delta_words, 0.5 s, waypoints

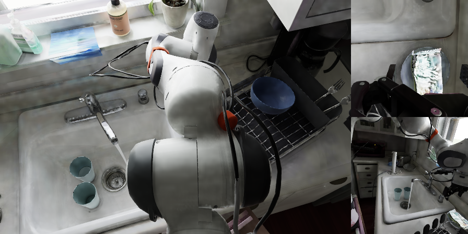R 19 823 622, -18 97 15, -22 -19 96, 88. Camera 993, 0 87 49, 100 0 0

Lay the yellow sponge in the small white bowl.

done
